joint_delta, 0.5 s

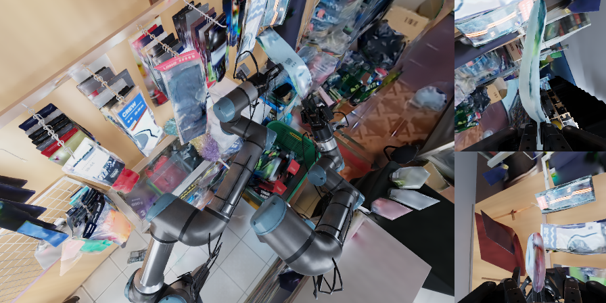R joints 16 -107 142 -108 34 -188, 434 -532 476, 84 7 54, 51 25 -82, 51. L joints 33 -43 40 -174 -109 -246, 570 -474 566, 25 -97 -6, -36 -15 92, 6. Camera 139 -9 1252, 31 -16 -94, -47 -88 0

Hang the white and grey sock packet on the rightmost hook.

R585518407684533366501 L500500500500500500494
